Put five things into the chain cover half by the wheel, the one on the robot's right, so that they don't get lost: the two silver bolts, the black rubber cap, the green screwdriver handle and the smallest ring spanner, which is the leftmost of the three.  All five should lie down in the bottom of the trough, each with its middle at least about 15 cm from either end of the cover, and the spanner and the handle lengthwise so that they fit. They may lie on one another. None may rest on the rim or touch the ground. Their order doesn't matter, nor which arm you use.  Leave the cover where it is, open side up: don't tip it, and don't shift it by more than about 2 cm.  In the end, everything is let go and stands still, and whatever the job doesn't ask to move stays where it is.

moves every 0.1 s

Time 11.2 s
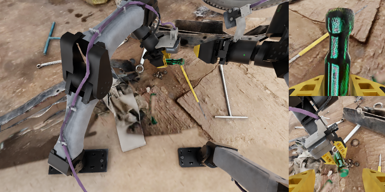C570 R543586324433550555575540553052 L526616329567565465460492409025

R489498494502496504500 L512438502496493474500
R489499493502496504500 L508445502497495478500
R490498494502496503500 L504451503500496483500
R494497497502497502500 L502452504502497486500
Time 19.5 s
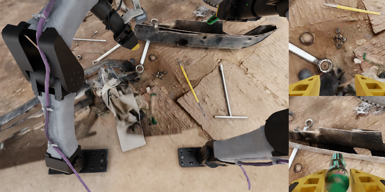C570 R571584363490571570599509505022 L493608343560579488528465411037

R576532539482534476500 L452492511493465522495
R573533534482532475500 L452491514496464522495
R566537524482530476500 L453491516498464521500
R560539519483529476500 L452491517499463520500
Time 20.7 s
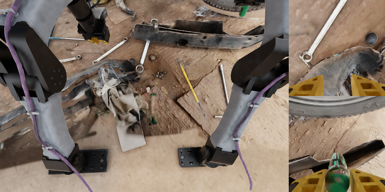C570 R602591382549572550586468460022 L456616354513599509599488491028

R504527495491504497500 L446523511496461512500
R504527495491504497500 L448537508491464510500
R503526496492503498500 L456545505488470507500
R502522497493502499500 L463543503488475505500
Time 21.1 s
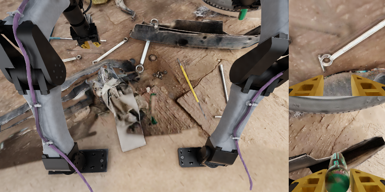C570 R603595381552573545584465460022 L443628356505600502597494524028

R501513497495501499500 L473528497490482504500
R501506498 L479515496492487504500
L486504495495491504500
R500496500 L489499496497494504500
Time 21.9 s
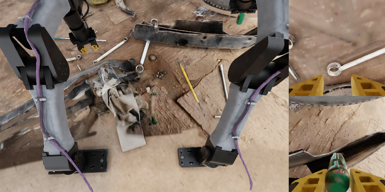C570 R603599381553574541584462461022 L439634357505600496593497537028

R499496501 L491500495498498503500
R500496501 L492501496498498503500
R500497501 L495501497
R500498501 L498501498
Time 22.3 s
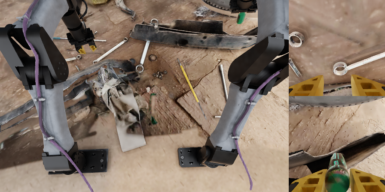C570 R603598381553574542584462460022 L437634356502600494592500539028

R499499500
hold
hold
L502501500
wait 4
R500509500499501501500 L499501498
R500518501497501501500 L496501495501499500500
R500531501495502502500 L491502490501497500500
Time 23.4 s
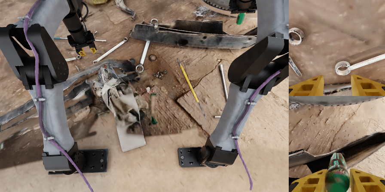C570 R603599380553574541584462461022 L436638352502599489592502539028

R499542502493503503500 L485498489504494500500
R499554503491504503500 L474487489510490501500
R499561504490504503500 L466479488515487503500
R500555503491504503500 L463479488517485504500
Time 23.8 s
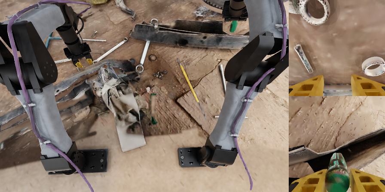C570 R602612381551579534584461462022 L430642341503599484588505547028

R501545502492504502500 L463484489517485504500
R502532501495503502500 L472497496515488504500
R502523501497503501500 L480507501513491504500
R502520499497503501500 L488508509512495503500
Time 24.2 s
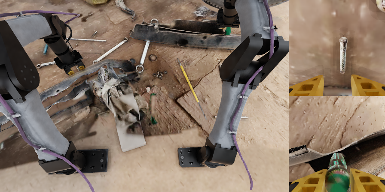C570 R602620382551581530584461463022 L423646333503599488582504558028

R502523500497502501500 L493505513512498503500
R502526501496502501500 L493500517512499503500
R502527502496502502500 L494502516511499503500
R503521502497502501500 L494504516510499502500
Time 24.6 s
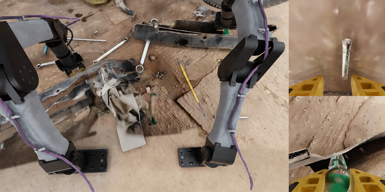C570 R603625383551581529584460464022 L423647333502599490581504558028

R502516498497502501500 L493506516509499502500
R502512496498502501500 L494508515509499502500
R502510497498502501500 L494510516509499502500
R502510497 L493510516509499502500
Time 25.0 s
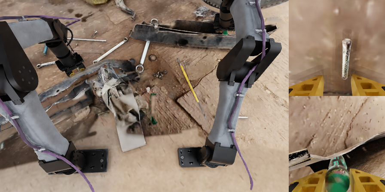C570 R603626383550582527584460464022 L423647333502600490581504558028

R502507498 L494510515509499502500
R502507498 L494510516509499502500
R502507498 L493510516509499502500
R502506498 L493510516508499502500
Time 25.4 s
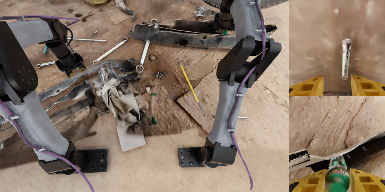C570 R603627383550582527584461463022 L423647333502600491581503558028

R501506498 L493510516508499502500
R501505498 L493510516509499502500
R501503498 L493510516509499502500
R501501499 L494510516508499502500
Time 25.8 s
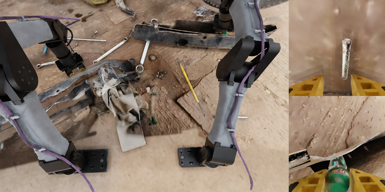C570 R602628383550582526584461463022 L423647333502600491581503558028

L493510516508499502500
L493510516508499502500
L493510516509499502500
L493510516509499502500
L494505516511499504500
L494500517513499505500
L494498519515500507500
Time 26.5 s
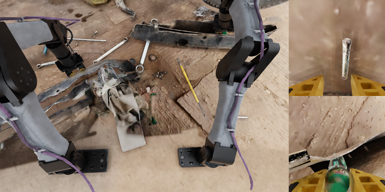C570 R602628383550582526584460463022 L423647333502600493581502558028

L495495521517500509500
L494497521516500510500
L493498522516500510500
L493499522513500508500
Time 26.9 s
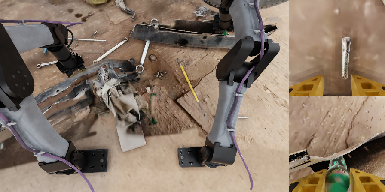C570 R603628383550582526584460463022 L423648333498600499581502558028

L493502522512500507500
L493501522511500506500
L494502520511500505500
R500500500500500500518 L495502519510500505495
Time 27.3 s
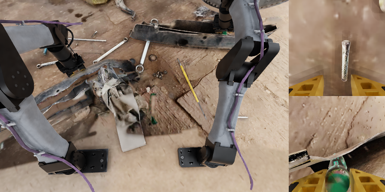C570 R602628383550582526584460463024 L422648334497600501581502558027

R500500500500500500518 L495502519510500505495
R500500500500500500512 L495502518509500505490
R500497501 L495502516509500504490
R501496501 L495502515508500504490
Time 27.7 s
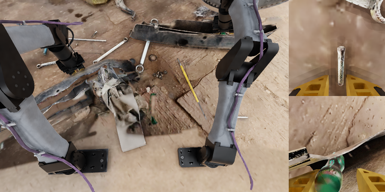C570 R602629382550583525584460464038 L422648336495600504581501558014

R501496501 L496502511506500503492
R500496501 L495502510506500503493
R500497501 L496502508505500503495
R500497501 L496502506504500503495
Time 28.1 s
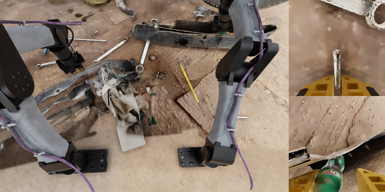C570 R602629382550583525584460464038 L422648337495600507581500558004

R500497501 L496502506503500503500
R500497501 L496502506503500503500
R500497501 L496502505503500503500
R500497501 L496502505503500503505
R500497501 L496502505503500503500
R500497501 L496502505503500503500
R500497501 L496502505503500502500
R500497501 L496502505503500502500
R500497501 L496502505503500502500
R501496501 L496502505503500502500
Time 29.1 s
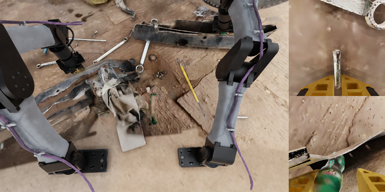C570 R602630382550583525584460464038 L422648337495600507581500558004

R500496501 L496502505503500502500
R500495502 L496502506503500502500
R500494501 L496502506503500502500
R500495501 L496502506503500502500
R500495501 L496502506503500502500
R500495501 L496502506503500502500
R500495501 L496502505503500502500
R497487500502500500500 L497496505503501502500
R493478498503500499500 L499491505502502502500
R491468497505500499500 L500487508502505501500
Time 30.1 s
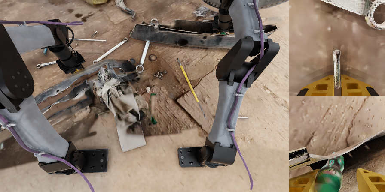C570 R602628382550583525584460463039 L422648337495600507581500558004

R489461495506500498500 L502483512501508501500
R490456497508500497500 L505480521501514501500
R492457499509500496500 L509479529501520500500
R495466500508501496500 L517484533499527499500
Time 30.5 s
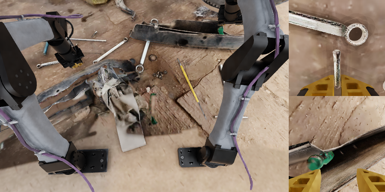C570 R600613381551579533584462460039 L422644345493599511587500550004

R497474500506501496500 L524490533497533499500
R498487501503501497500 L527494533496535498500
R497497501 L529495531496535498500
R497502501 L527495525497531497500
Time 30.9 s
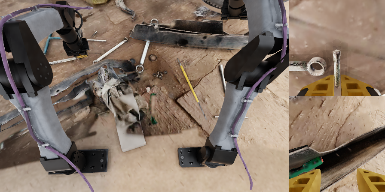C570 R601607381553577536583462458039 L427644357494599512597503523004

R497502501 L524495520497527497500
R496502501 L520497512497521496500
R496502501 L518500508497517496500
R497502501 L516503502497513495500
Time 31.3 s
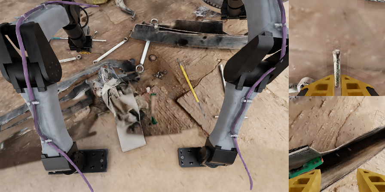C570 R600607381554576536582462458039 L430645362495599511600505506004

R498503501 L514504501498510495500
R500503500 L513503501499507495500
R501503500 L513504502500506495500
R501503500 L513502503500505495500
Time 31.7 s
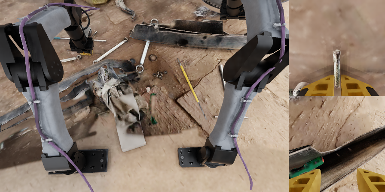C570 R600607381554576536582461458039 L430647362495599509600505502004

R500503500 L513501503500505495500
R500502500 L513501503500504495521
R500502500 L513499503501504495521
L513499503501504495513
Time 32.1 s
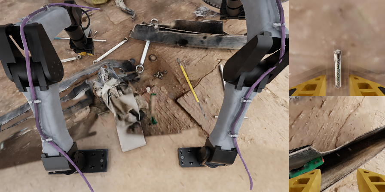C570 R600607381554576536582461458039 L430647362494599509600505502023

L514500503500504494500
L514500502500504494500
L511500503500503496500
L506499501500502498500
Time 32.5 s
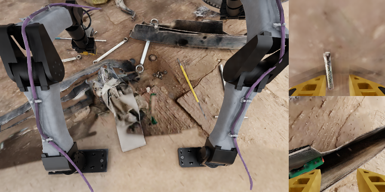C570 R600607381554576536582461458039 L433648363499600510600501499023

hold
L499499499502500500500
L498499499503500500500
L498498499507499500500
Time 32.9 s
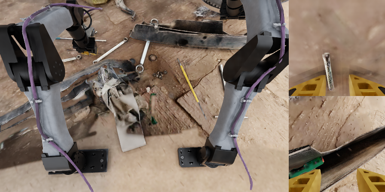C570 R600607381554576536582461458039 L434648363500599511600500498023

L498498499510499500500
L498497500515499500500
L498497501518499500500
L498496501520499499500
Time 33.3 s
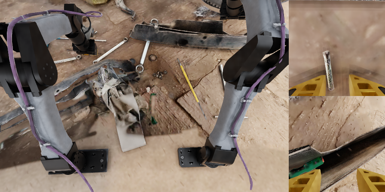C570 R600607381554576536582461458039 L434647362500597525600501498023

L497495502520499499500
L497495503518499499500
L497495504516499499500
L497497503512499499500
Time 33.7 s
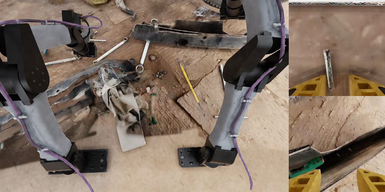C570 R600607381554576536582461458039 L434647362500592539600501498023

L497499502509499499500
L497501502506499499500
L496503500505499500500
L495503499503499500500
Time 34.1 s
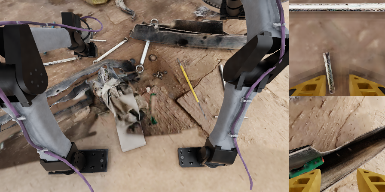C570 R600607381554576536582461458039 L435647364501590544600500497023

L494503497
L494503496
L494503496
L493503496
L494503496
